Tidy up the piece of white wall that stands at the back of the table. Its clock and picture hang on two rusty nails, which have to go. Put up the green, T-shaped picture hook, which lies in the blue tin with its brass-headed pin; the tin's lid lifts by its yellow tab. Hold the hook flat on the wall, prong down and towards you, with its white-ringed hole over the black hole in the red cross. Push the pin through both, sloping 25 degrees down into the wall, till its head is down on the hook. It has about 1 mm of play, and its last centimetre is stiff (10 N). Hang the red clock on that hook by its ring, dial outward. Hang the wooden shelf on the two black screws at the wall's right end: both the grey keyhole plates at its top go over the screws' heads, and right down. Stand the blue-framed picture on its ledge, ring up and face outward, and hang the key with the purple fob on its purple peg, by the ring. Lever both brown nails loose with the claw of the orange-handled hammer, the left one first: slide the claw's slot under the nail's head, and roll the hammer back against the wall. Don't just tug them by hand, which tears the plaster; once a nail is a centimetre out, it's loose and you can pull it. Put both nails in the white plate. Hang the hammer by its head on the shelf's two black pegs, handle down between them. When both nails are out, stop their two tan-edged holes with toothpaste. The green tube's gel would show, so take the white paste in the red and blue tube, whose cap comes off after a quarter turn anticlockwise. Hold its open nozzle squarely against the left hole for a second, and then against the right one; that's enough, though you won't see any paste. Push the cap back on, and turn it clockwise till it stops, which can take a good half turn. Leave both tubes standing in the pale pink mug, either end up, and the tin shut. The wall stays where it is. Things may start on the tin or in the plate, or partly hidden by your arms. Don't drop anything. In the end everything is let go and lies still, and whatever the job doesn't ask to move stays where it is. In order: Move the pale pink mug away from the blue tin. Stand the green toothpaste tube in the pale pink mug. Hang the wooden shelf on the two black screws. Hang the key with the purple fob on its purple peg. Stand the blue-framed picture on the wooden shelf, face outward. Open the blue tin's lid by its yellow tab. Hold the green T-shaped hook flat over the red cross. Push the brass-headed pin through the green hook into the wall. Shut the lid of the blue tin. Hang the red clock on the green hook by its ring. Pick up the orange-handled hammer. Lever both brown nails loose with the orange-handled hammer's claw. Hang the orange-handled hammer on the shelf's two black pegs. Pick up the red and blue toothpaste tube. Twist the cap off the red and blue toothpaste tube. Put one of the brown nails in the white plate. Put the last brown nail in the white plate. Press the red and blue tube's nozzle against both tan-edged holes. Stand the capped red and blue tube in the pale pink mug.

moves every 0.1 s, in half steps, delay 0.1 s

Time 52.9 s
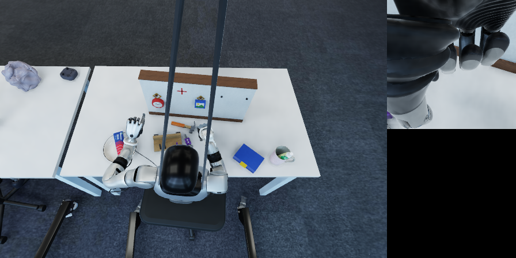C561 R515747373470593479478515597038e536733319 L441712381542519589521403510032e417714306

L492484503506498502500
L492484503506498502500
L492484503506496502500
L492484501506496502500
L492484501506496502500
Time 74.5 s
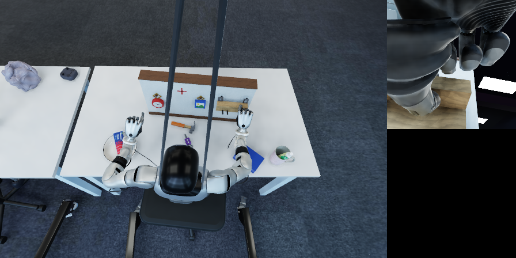C561 R566713399474513596495401512009e560716321 L440710382541517590522403508033e417714306

R506484500506502500493
R508484497506502500493
R506484498506502502493
R504484498506500502493
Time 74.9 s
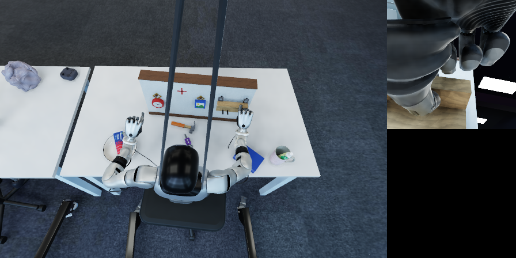C561 R566713399474513596494401512009e560716321 L440710382541517590522403508033e417714306

R506486498
R506486498
R506486498
R510478497508502499493
R514470497512504499493
R514472497512504499493
R512476497510504501493
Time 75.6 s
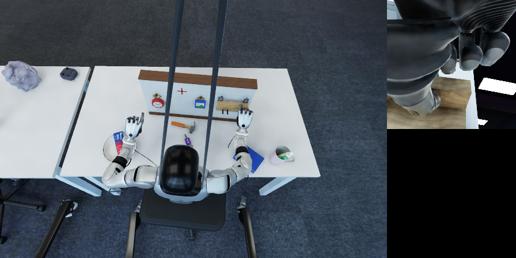C561 R567711399475511596494401510009e560716321 L440710382541517590522403508033e417714306

R508482497506502502493
R506482498506500502493
R506482498506500502493
R508484497
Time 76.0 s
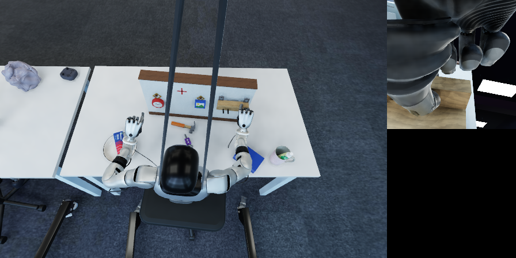C561 R567711399474511596495401509009e560716321 L440710382541517590522403508033e417714306

R508484497506502500493
R508484497506502500493
R508484497
R508484497
R508484497
R506486500
R506488500
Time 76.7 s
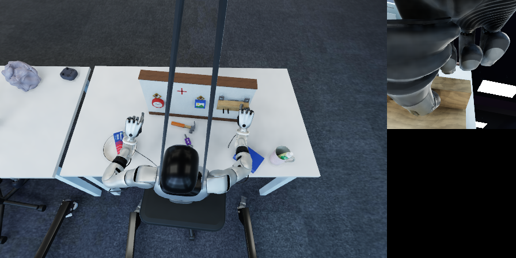C561 R567711399474510596495401509009e560715321 L440710382541517590522403508033e417714306

R506488500
R506488500
R504488500
R504488500
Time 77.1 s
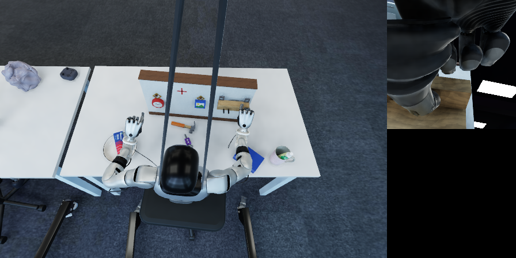C561 R567711399475510596494401509009e560715321 L440710382541517590522403508033e417714306

R504488500
R504488500
R504488500
R504488500
R504490498
R502494498
R502496500
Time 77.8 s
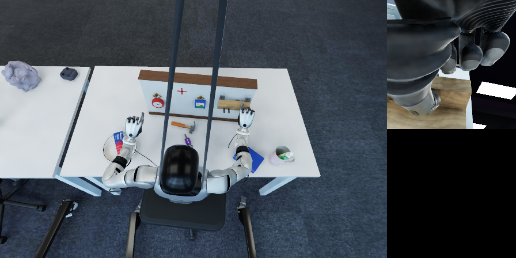C561 R568709399475508596495400507009e560715321 L440710382541517590522403508033e417714306

hold
hold
hold
hold
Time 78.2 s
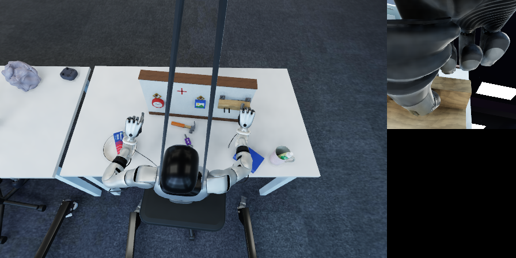C561 R568709399475508597495400507009e560715321 L440710382541517590522403508033e417714306

hold
R496502500498500502493
R494506500496498502493
R492508503494498502493
R494512502494498502493
R496510502
R496510504
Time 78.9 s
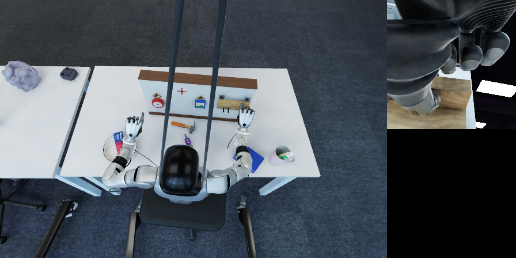C561 R567709399474509596496400508009e560715321 L440710382541517590522403508033e417714306

R496510506
R498508506
R498504506
R498504506
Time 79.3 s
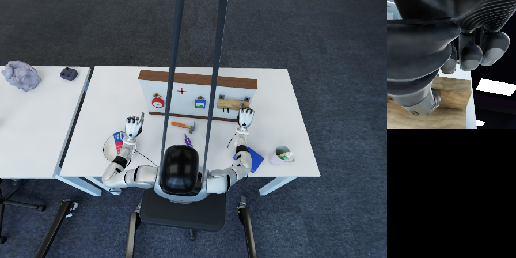C561 R567710400474510596497401509009e559715322 L440710382541517590522403508033e417714306

R499504510
R499504512
R499504514
R499506514
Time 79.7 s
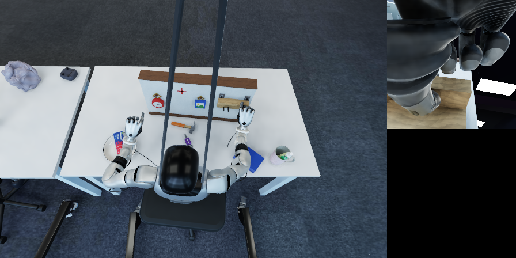C561 R568710402474509596497400509009e558715324 L440710382541517590522403508033e417714306

R499506510
R500500500500500500493
R500500500
hold
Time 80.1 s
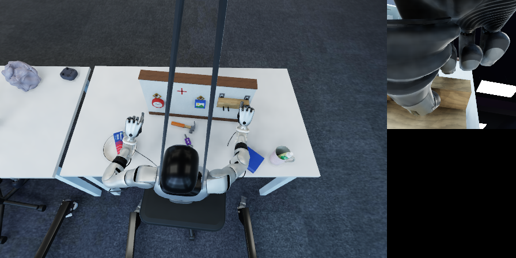C561 R568710402474508596497400508010e557714326 L440710382541517590522403508033e417714306

hold
hold
R500510502
R500516502
R500520502
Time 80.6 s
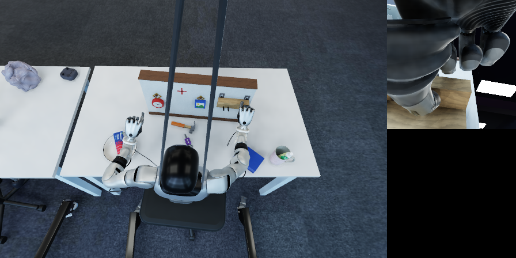C561 R568710402474507596497400507010e556714326 L440710382541517590522403508033e417714306

R498522502
R498524502
R498526502
R498524502
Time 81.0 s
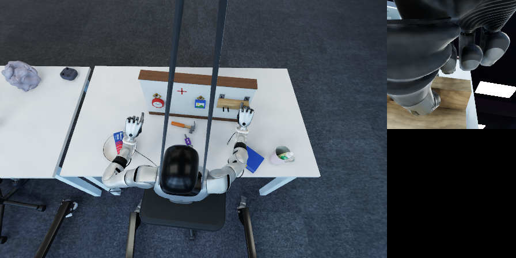C561 R568712402474505596498400504010e554715328 L440710382541517590522403508034e417714306

R498522502494500498493
R496520502492500499493
R498514500
R498512500494500498493
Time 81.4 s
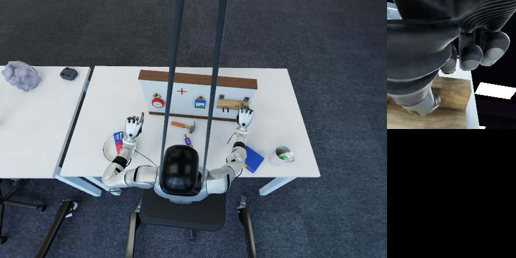C561 R568713402474505596498400505010e553715329 L440710382541517590522403508034e417714306

R498514500
R498514500
R498514500
R498514500
R500514500
R498514500
R500514500
R498514500
R498514500
R498514502
R500514500
R500514500494498498493
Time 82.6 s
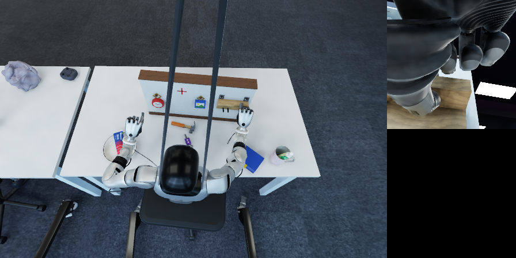C561 R568713402474505596497400505010e553715328 L440710382541517590522403508034e417714306

R498514500494498498493
R500514500494500498493
R500514502494500498493
R500514500494500498493
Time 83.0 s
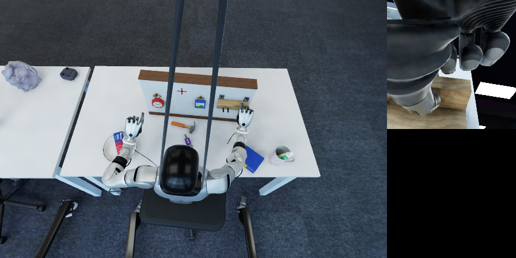C561 R568713402474505596498400505010e553715329 L440710382541517590522403508034e417714306

R498514500494500498493
R498512500494500498493
R498514500494500498493
R498514500
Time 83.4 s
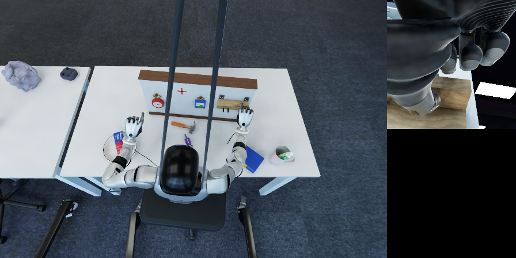C561 R568713402474506596497400505010e553715328 L440710382541517590522403508034e417714306

R498514500
R498514500494500498540
R498514500494500498540
R498514500496498498530
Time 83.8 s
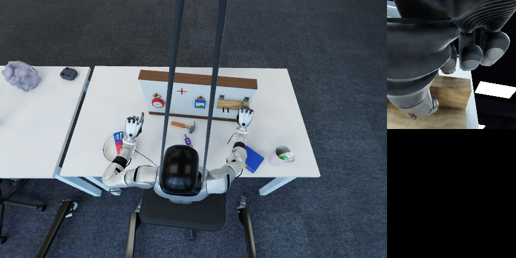C561 R568713403474507596497400506039e553715329 L440710382541517590522403508034e417714306

R498512500496498498508
R500512500
R496508500
R496508498
